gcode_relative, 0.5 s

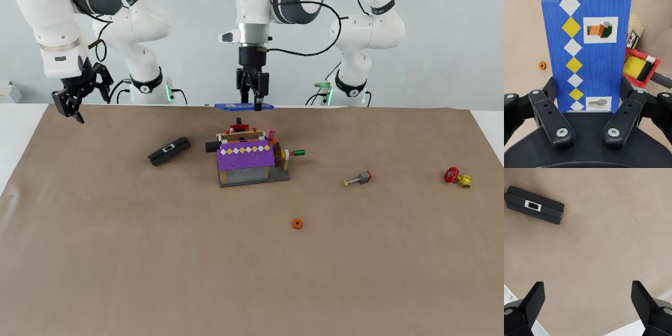R 440 -414 252, 0 -1 -100, 86 -52 0, 88. L 372 -6 212, 52 -1 -85, -77 -45 -46, 76. Camera 1073 -34 853, -60 3 -80, 2 100 3

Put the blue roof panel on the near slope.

T2 G91 G1 X2.9 Y-0.9 Z-31.2 A10.2 B1.6 C-8.6 S35.6
